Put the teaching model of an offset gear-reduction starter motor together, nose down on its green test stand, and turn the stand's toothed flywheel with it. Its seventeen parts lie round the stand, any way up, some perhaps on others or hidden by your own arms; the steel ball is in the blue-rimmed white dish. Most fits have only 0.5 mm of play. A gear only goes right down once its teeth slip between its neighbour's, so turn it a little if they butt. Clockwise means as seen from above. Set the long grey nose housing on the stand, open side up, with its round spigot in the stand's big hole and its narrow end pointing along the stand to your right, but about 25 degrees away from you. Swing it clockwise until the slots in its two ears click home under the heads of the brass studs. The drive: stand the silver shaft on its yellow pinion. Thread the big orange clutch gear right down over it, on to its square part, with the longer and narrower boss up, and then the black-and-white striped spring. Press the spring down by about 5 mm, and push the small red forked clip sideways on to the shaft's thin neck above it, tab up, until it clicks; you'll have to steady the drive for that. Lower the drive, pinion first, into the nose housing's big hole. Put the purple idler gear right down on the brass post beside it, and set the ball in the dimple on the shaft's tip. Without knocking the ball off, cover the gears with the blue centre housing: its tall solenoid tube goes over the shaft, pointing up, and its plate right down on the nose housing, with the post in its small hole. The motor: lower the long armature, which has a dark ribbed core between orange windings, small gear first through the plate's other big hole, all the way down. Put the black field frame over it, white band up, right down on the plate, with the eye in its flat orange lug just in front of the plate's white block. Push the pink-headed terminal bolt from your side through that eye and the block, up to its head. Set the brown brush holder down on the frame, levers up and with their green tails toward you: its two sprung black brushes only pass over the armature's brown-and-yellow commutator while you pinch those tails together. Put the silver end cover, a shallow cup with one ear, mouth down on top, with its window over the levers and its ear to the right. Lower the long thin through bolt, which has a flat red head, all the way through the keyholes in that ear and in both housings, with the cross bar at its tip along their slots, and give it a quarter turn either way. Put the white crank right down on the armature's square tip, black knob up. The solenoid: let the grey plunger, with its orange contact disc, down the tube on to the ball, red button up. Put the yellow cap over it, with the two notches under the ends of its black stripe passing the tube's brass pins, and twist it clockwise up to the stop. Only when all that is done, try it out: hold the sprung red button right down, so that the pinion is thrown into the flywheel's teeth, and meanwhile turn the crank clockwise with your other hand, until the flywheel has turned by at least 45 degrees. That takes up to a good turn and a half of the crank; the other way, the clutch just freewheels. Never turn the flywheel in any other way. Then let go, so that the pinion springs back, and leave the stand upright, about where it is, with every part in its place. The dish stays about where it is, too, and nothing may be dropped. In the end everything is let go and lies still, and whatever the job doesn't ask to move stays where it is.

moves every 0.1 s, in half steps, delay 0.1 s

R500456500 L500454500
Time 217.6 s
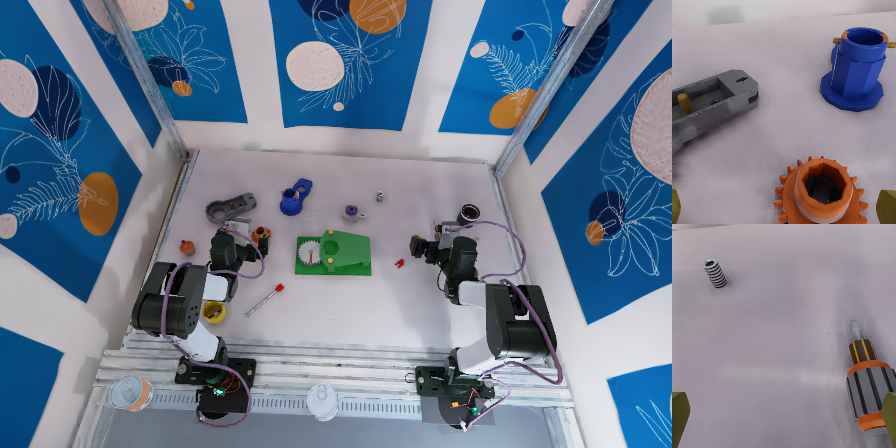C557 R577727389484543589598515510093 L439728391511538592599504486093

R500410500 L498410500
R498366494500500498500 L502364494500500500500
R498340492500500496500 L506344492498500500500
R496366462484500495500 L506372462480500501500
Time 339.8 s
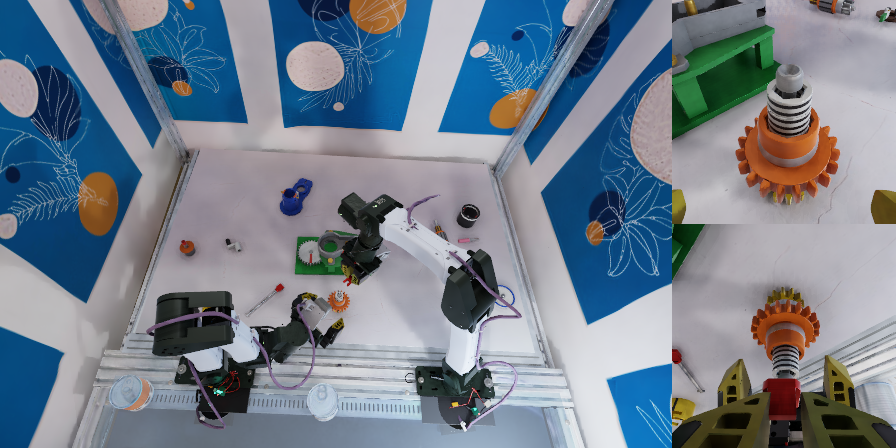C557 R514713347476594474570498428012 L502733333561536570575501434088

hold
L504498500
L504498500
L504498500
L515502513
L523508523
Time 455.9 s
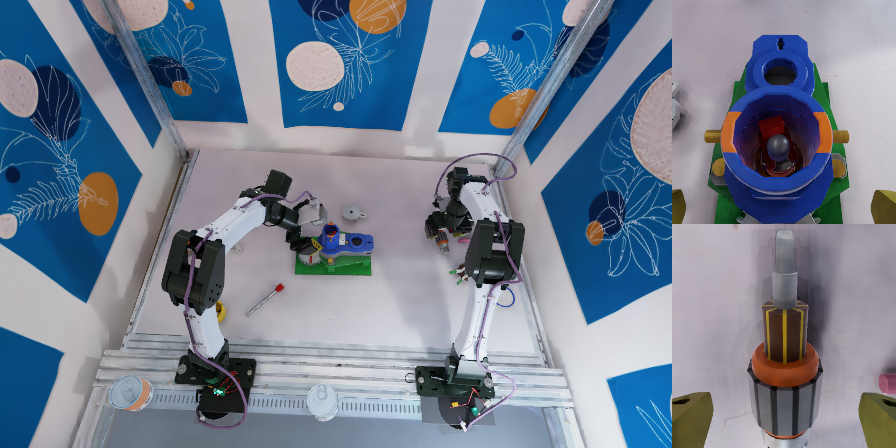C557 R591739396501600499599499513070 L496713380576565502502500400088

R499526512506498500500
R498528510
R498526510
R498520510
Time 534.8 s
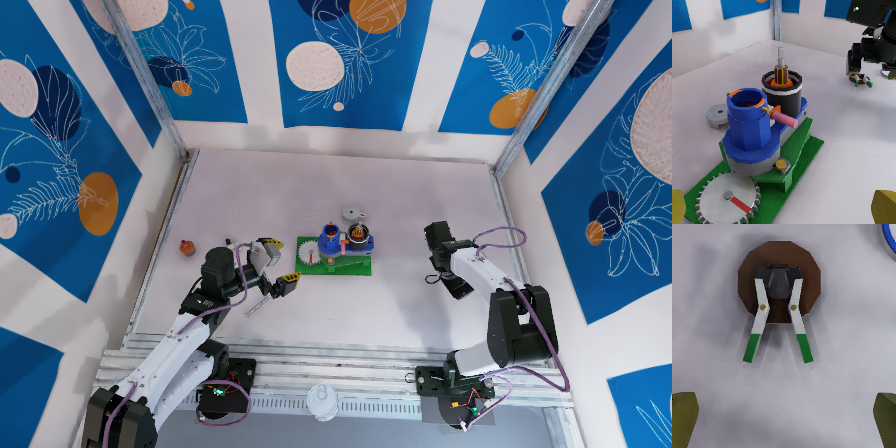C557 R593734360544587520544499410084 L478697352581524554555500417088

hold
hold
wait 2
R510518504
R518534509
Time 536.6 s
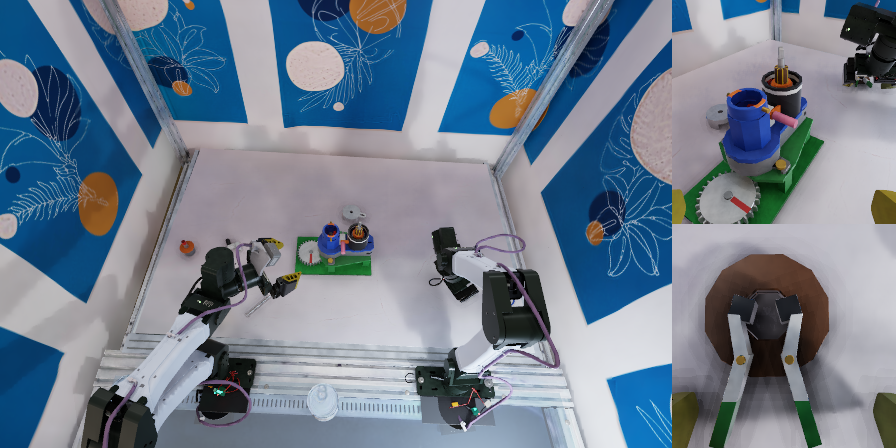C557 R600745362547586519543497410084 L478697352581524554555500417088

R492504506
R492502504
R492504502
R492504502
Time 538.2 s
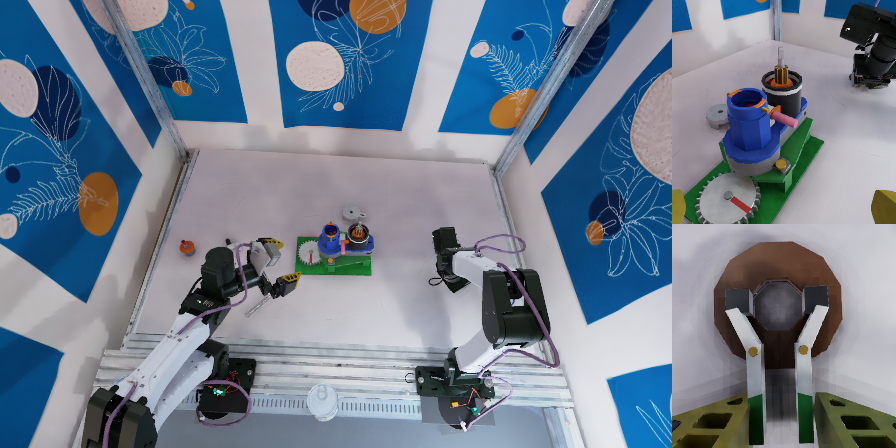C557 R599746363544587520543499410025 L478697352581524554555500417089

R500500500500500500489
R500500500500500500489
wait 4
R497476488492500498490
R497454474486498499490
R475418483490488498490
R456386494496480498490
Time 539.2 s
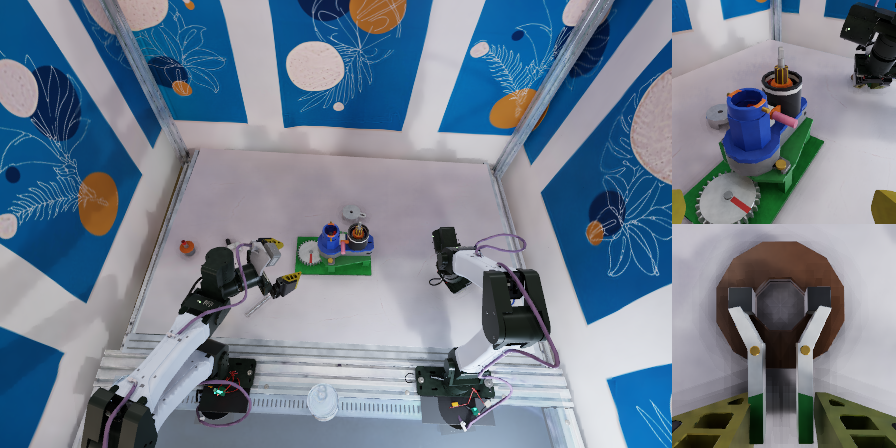C557 R599743361545588516544494410025 L478697352581524554555500417089

R426368507502468498490
R410372504500460498490
R406382494494458496490
R405386488492456496490
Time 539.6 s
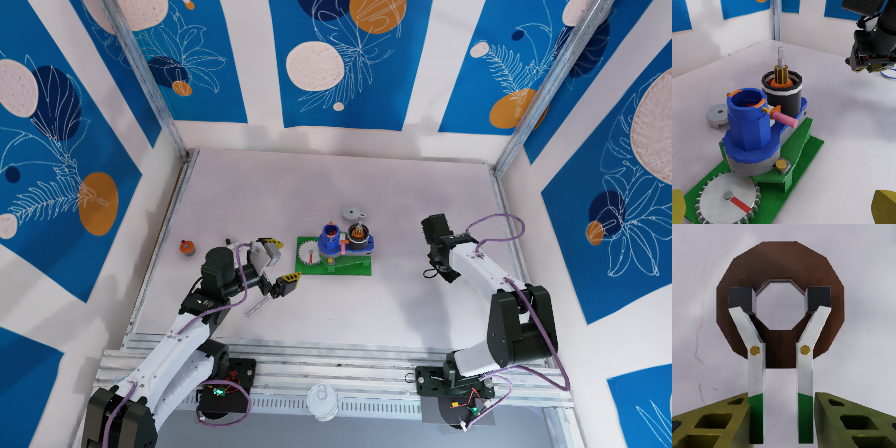C557 R586727365540587527558499419025 L478697352581524554555500417089

R405382488494456496490
R405380486496454496490
R407380484496454496490
R407384484494454496490
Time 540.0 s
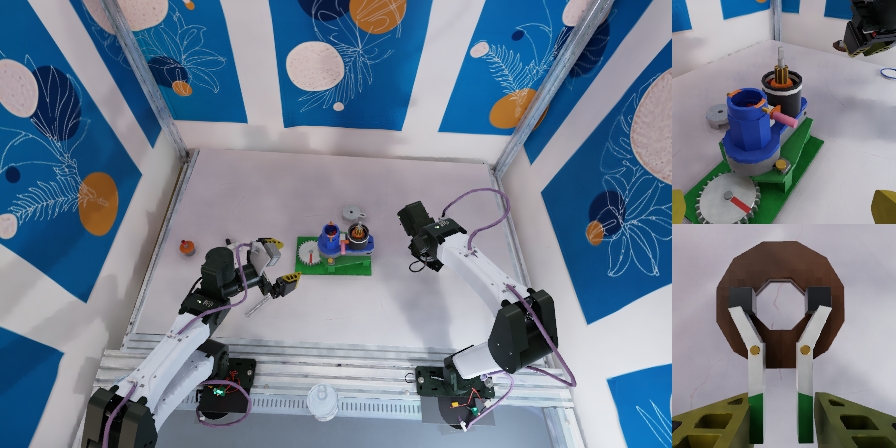C557 R569711367533587536576499435025 L478697352581524554555500417089

R407390486492452494490
R403402486492452492490
R411426486492454492490
R421442488494458494490
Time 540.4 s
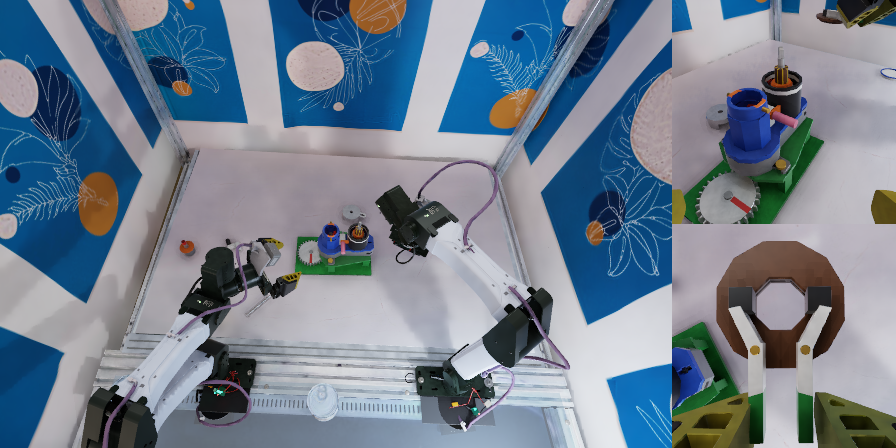C557 R551694368522587545590500455025 L478697352581524554555500417089

R428452491494462496490
R454466492496472496490
R450472492498474498490
R448478492498474498490
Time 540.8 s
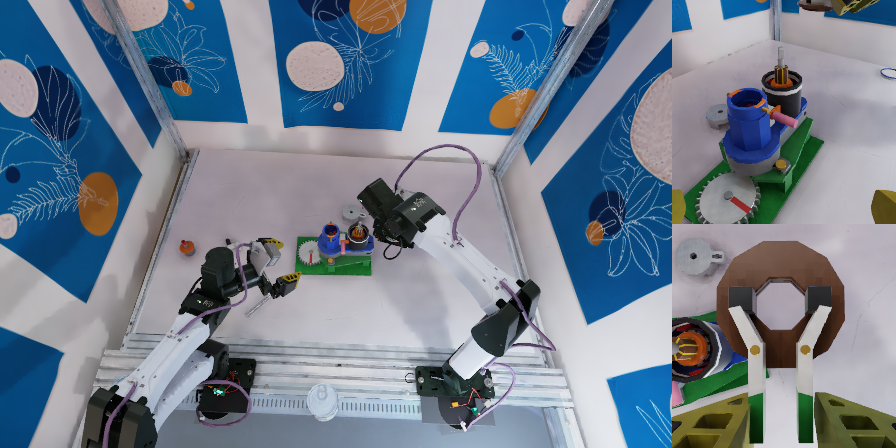C557 R540688368515587547596499471025 L478697352581524554555500417089

R430476497500470500490
R430476499502470502490
R446480496502476502490
R454484498502480502490
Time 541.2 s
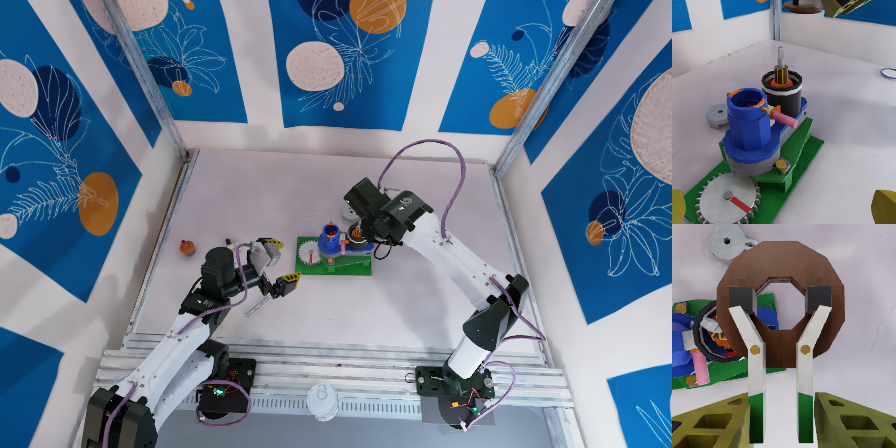C557 R531688368510587548599498484025 L478697352581524554555500417089

R460488498502482502490
R460492498502484502490
R462492500504484504490
R464488502504486506490
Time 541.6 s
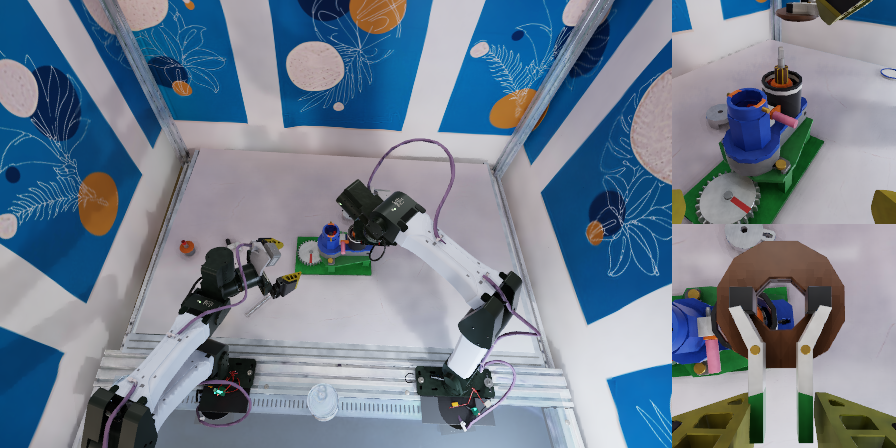C557 R527689367508588547600495492025 L478697352581524554555500417089

R464488506506488506490
R462490506506488506490
R460492506506488506490
R464488506506490508490
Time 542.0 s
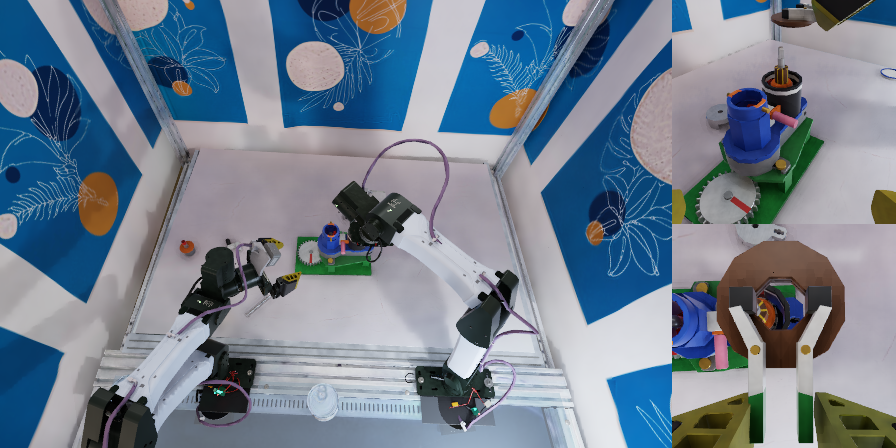C557 R525690367506588547600495496025 L478697352581524554555500417089

R470486505506492508490
R476484503504494506490
R478484503504496506490
R480484503504496506490
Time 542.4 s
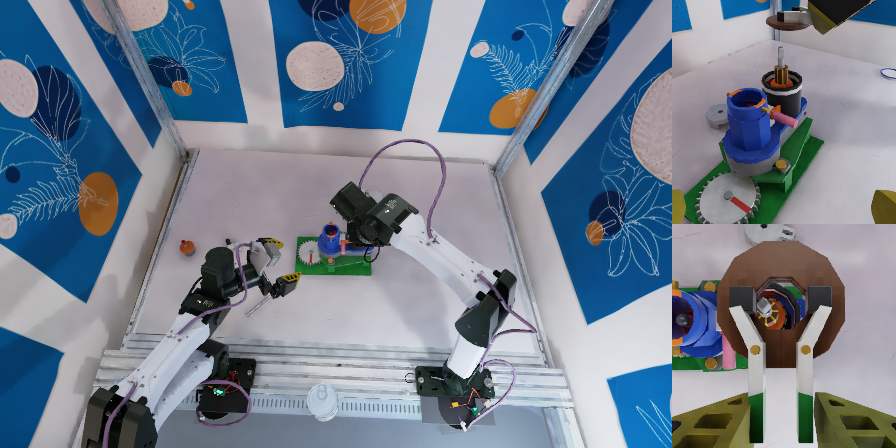C557 R523691367505588547600495497025 L478697352581524554555500417089

R480482503506496506490
R484482501506496506490
R488486503504498506490
R494490504
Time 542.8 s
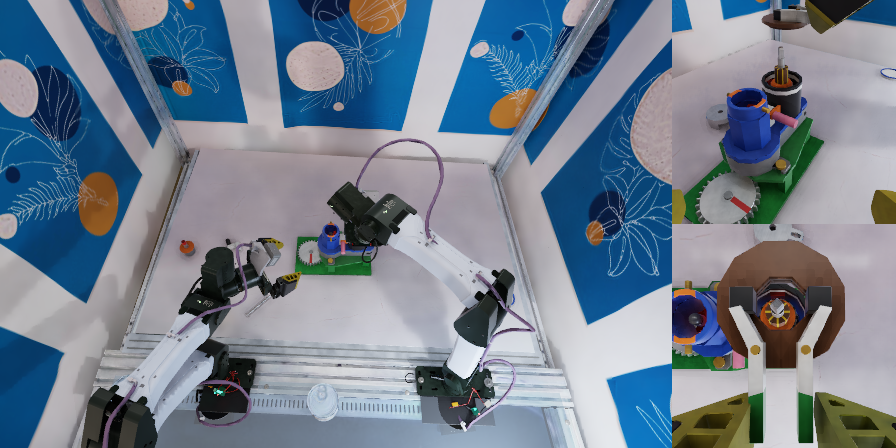C557 R521689367503587548600497499025 L478697352581524554555500417089

R498492502
hold
hold
hold
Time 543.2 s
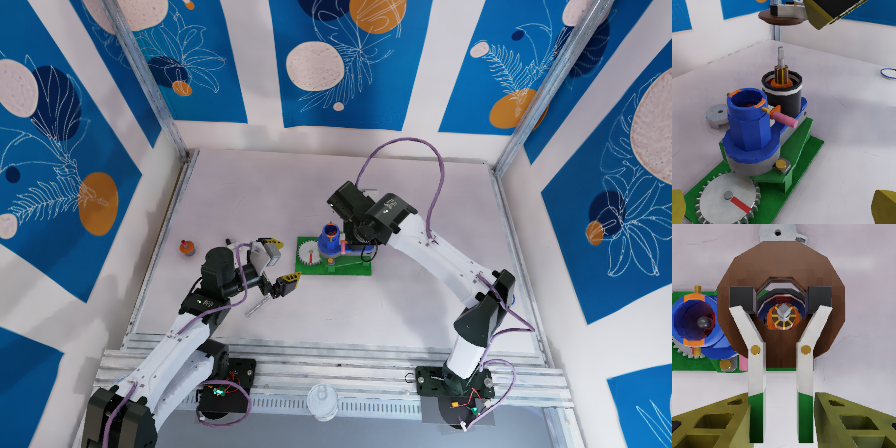C557 R520688368502587549600498499025 L478697352581524554555500417089

R504520504
R506540508498502502490
R508542506
R508538502
R508526504
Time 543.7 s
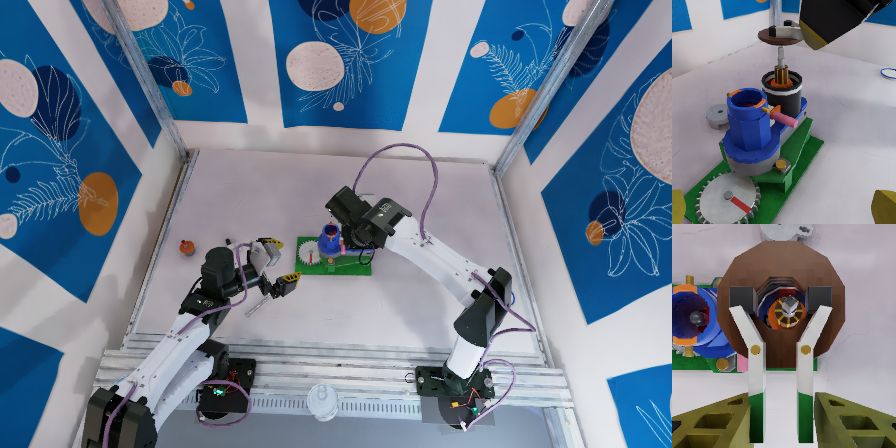C557 R519694368502588548600498500025 L478697352581524554555500417089

R510518504
R512516501
R512512501
R516518499
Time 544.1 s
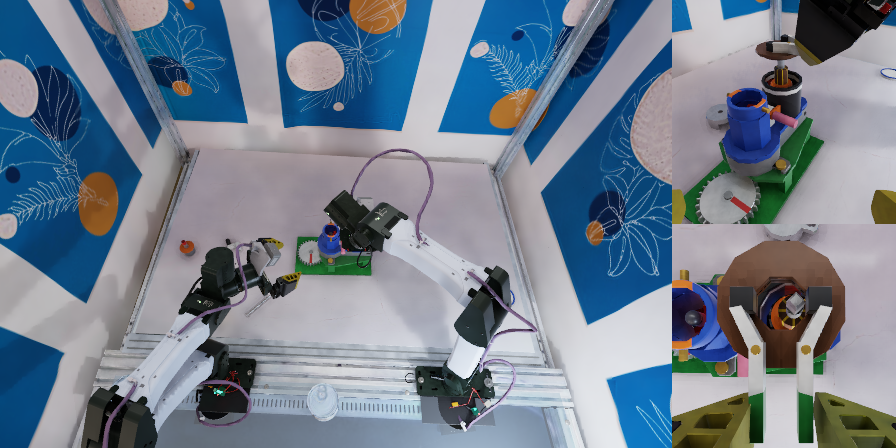C557 R519699368501588548600498500025 L478697352581524554555500417089

R516510499
R516506501
R516506501
R516510499
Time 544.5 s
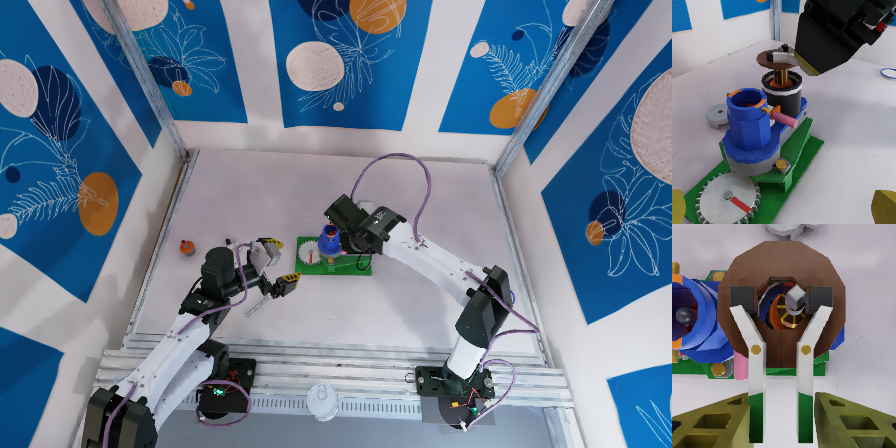C557 R518702368501588548600499501025 L478697352581524554555500417089

R516514499
R516508499
R516502499
R516496499
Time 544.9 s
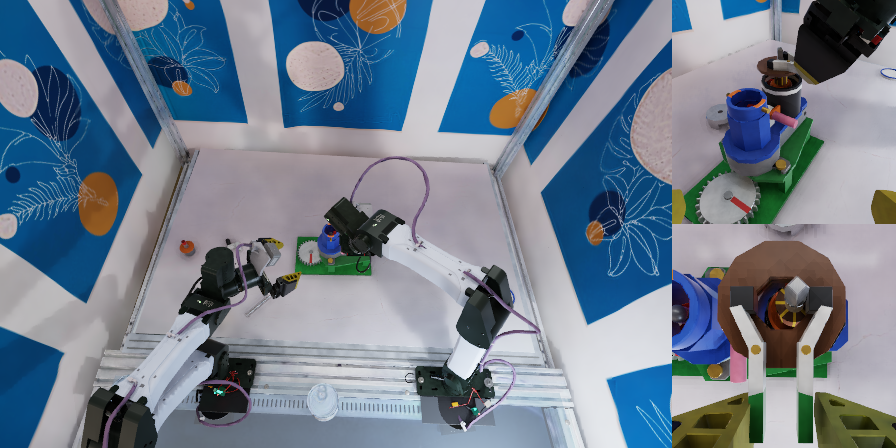C557 R518704368501588548600498501025 L478697352581524554555500417089

R518496499
R518496499
R516496499
R510498500
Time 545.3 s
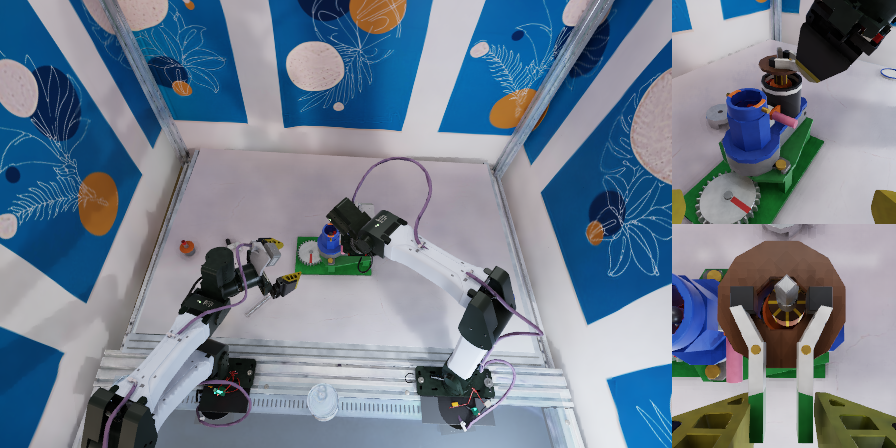C557 R520703368501587549600499499025 L478697352581524554555500417089

R504502498
R502504498
hold
hold
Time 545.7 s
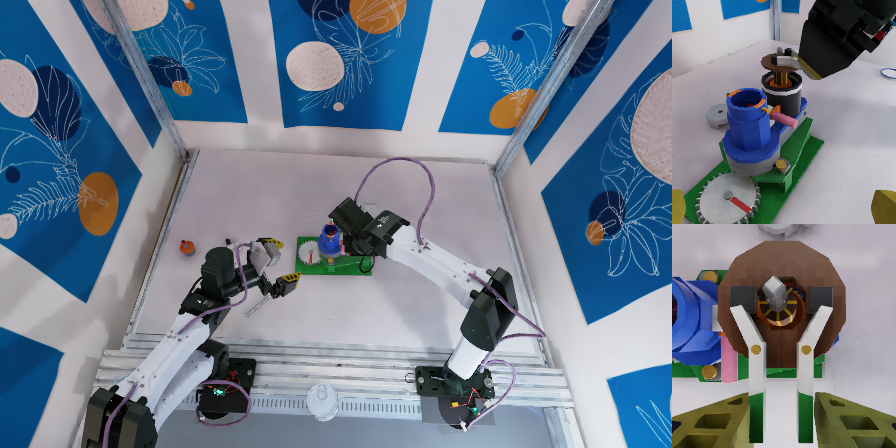C557 R520703368501587548600499499025 L478697352581524554555500417089

hold
hold
R498500500
R496498498502498498490
R496498498
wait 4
R500504502
R500512502
R500512502
R502512502
R502516500
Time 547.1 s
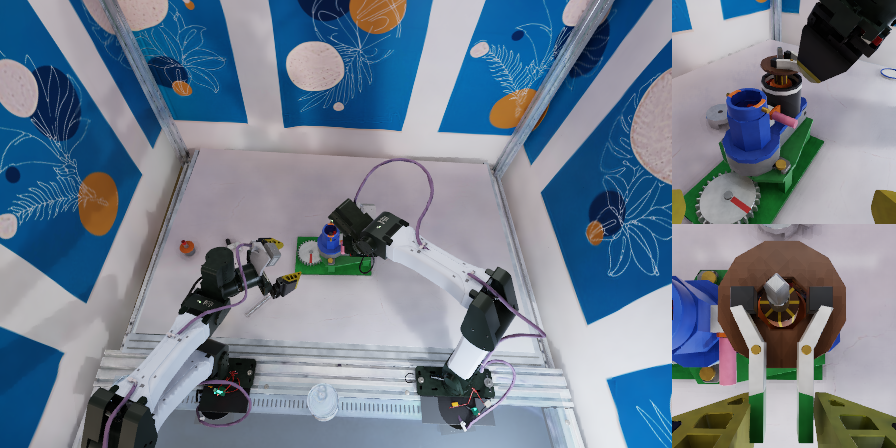C557 R520705368501587549600499500025 L478697352581524554555500417089

R500512500
R500512500
R500512502
R500512502
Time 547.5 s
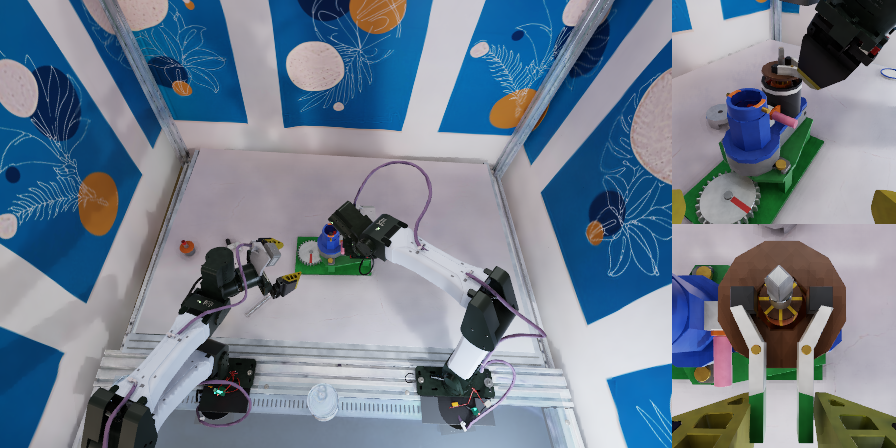C557 R521707368501587549600499500025 L478697352581524554555500417089

R500506502
hold
hold
hold
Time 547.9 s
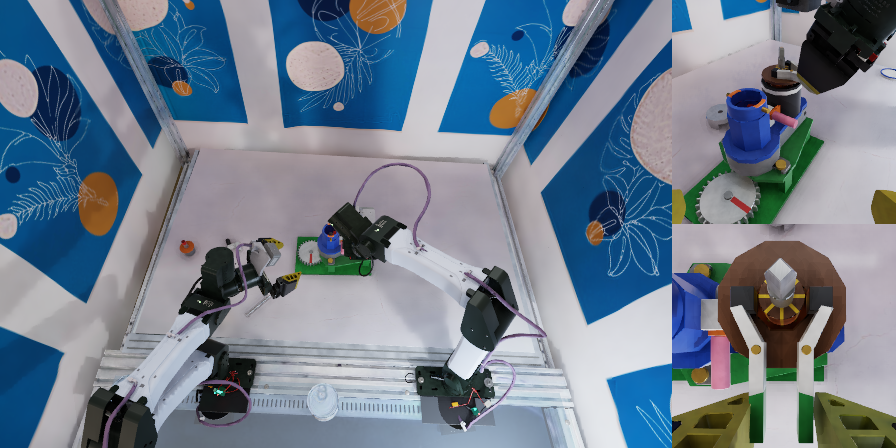C557 R520708368501587549600499500025 L478697352581524554555500417089

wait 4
R502502500
R504508502498500500490
R504514502
R502516500
